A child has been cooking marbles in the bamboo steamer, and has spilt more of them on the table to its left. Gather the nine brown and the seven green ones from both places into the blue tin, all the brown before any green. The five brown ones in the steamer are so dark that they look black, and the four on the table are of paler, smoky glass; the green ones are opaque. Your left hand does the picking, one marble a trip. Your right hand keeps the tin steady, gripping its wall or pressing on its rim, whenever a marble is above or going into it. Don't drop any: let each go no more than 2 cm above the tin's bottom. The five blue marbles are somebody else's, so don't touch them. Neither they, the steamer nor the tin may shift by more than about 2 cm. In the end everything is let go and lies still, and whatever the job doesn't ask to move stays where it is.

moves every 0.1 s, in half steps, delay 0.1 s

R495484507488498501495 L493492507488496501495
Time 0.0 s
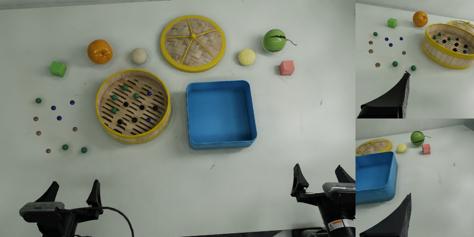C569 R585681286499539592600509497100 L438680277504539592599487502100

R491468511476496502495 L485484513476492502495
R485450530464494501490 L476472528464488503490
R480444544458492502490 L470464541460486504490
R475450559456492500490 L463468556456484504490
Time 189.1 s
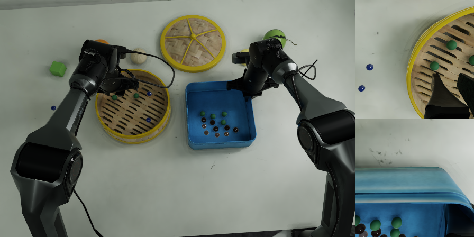C569 R553708345501600492600500505003 L454693342493599509599508488028

L491516495
L489518495
L489520493
L489518493
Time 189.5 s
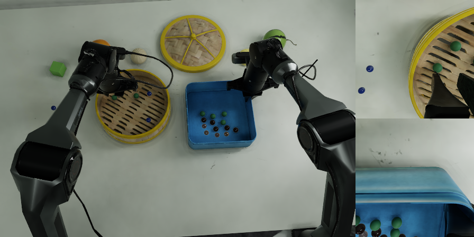C569 R553708345501600492600500505003 L453695343493599509599508488028

L493512493
L495508494
L495504494
L495504492
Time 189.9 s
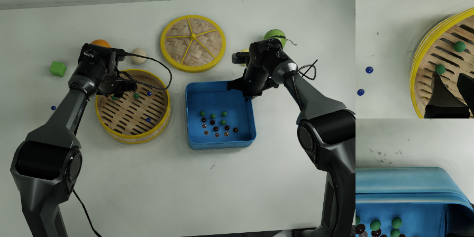C569 R553708345501600492600500505003 L452696343493599509599508488028

L495502492
L495502494
L497502494
L500500496
hold
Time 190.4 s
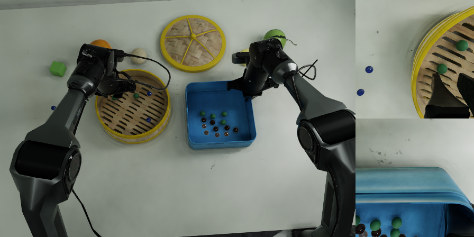C569 R553708345501600492600500505003 L452697342493599508599507488028

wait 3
L498510504
L499518506
L499524508
L501528508
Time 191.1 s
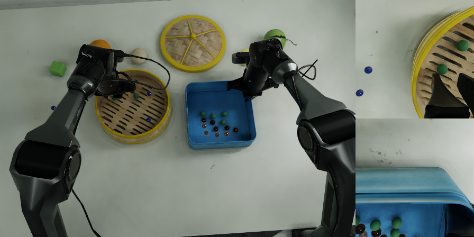C569 R553708345501600492600500505003 L452698342494599508599507488028

L501526508
L501526506
L498524504
L498524504
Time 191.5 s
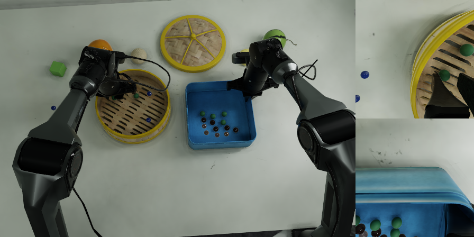C569 R553708345501600492600500505003 L452701343494600508599507488028

L498522502
L500516502
L500512502
L500508502
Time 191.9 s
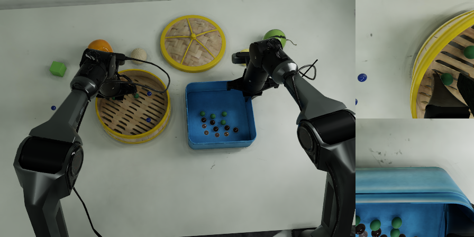C569 R553708345501600492600500505003 L452703343494600508599507488028

L500508502
L500508502
L500508502
L500506502
hold
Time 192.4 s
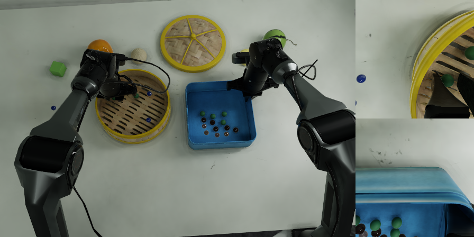C569 R553708345501600492600500505003 L452704343494600508599507488028

hold
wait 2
L500498502500502500495
L500498500500502500495
L500498500500500500490
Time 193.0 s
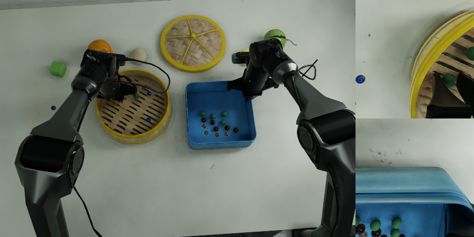C569 R553708345501600492600500505003 L452704343494600507599507488025

L500498502500500500490
L500498500500500500490
L500498500500500500492
L500498500500500500493
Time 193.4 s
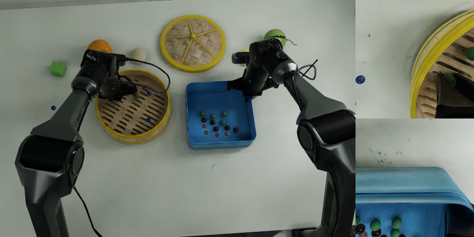C569 R553708345501600492600500505003 L452704343494600507599507488015

L500498500500500500495
L500498500500500500505
L500480500
L500462500502500500500
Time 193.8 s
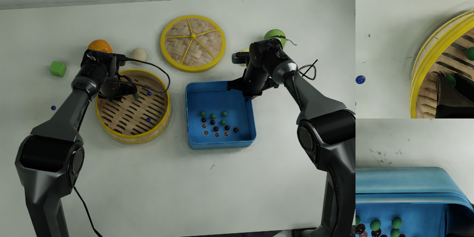C569 R553708345501600492600500505003 L452704343494600507599507488015

L500428500504500500500
L500398496506500499500
L500414496
L500448496
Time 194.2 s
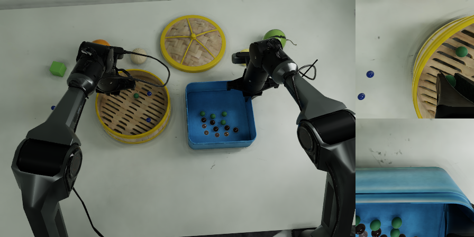C569 R553708345501600492600500505003 L452694345494599510599507488015

L499480494
L499492494
L499492494
L499492494
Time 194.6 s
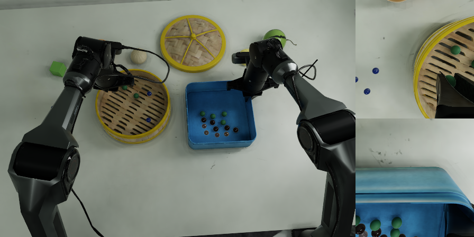C569 R553708345501600492600500505003 L452691345494599511599507488015

L500492496
L500494498
hold
hold
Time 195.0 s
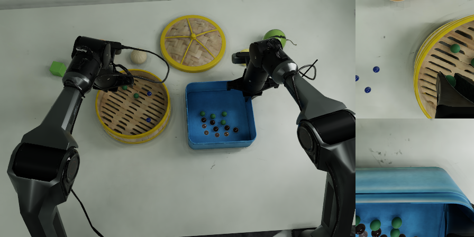C569 R553708345501600492600500505003 L452690344494599511599507488015

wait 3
L526494498502500500500
L550488495504500500500
L574488493506498497500
L590490494508496495500
L590492496508494495500
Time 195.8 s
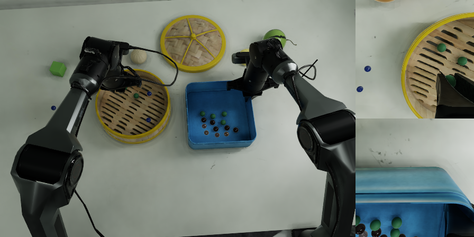C569 R553708345501600492600500505003 L459689343495599512599506488015

L592494496508492495500
L592494498508490495500
L590500496508490495500
L590506496505490493500
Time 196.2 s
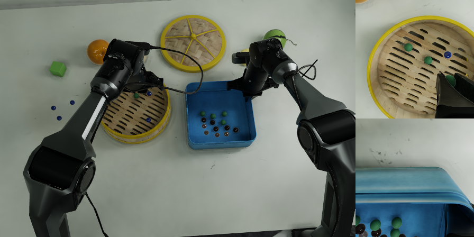C569 R553708345501600492600500505003 L474686342499599516600503491015

L588512496505490493500
L588512498505490493500
L590510498505490493500
L592510500507488493500
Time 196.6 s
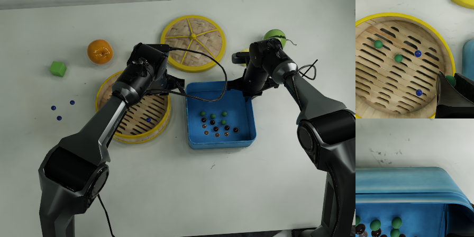C569 R553708345501600492600500505003 L488686340502598518600499496015

L590512498507488493500
L590512498507488491500
L590512498507490491500
L590512498507490491500
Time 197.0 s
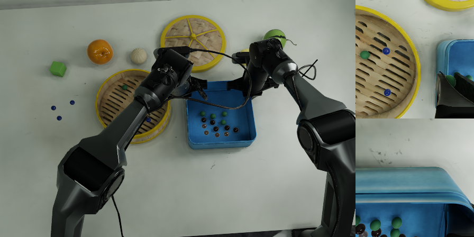C569 R553708345501600492600500505003 L503686339506597522600493502015

L580528499505490493500
L570546500504490496500
L546572502500492500500
L531582505498494502500
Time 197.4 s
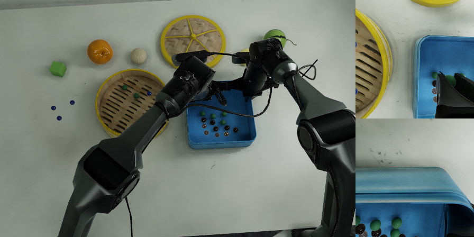C569 R553708345501600492600500505003 L515690338509597523599489507015

L519580506498494502500
L513570507498496504500
L511560505
L508552503498498504500
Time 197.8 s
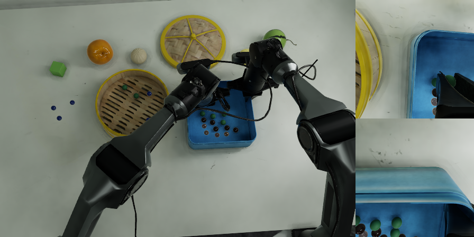C569 R553708345501600492600500505003 L517700338507598521599491510015

L508544503
L506540501500500504500
L508534503
L506532503500500504500
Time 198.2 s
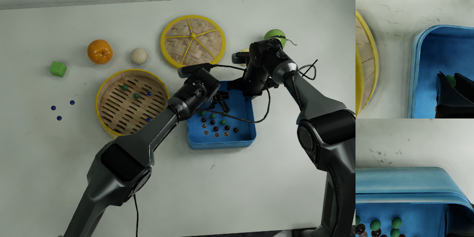C569 R553708345501600492600500505003 L517705338506598519599492511015

L506528503
L506528503498500504500
L504526502497500506500
L502524500497500506500
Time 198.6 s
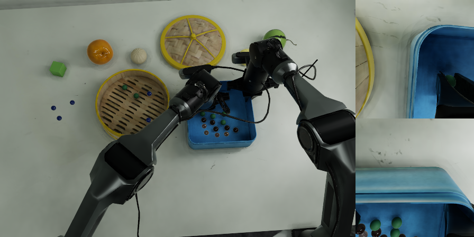C569 R553708345501600492600500505003 L518708339506598519599492511015

L500520496498500504514
L500516496500500504507
L500514496
L502514496
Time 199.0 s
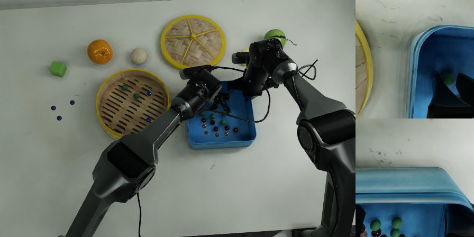C569 R553708345501600492600500505003 L518709338504598517599494511024

L502514498
L502510498
L500510500
L500508500
